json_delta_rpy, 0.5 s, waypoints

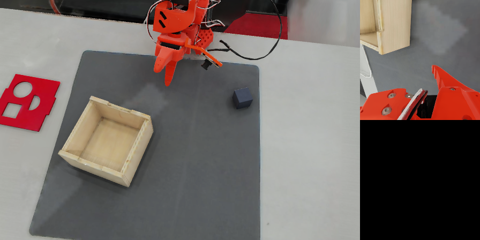R 137 -24 68, 56 -9 -82, -82 9 -57, 115. Camera 422 40 533, -42 -6 -91, -13 99 0

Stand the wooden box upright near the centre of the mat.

{"arm": {"position": {"x": 30.2, "y": -32.7, "z": 18.8}, "rotation": {"roll": 0.3, "pitch": 10.9, "yaw": -2.9}, "grip": 0.64}}
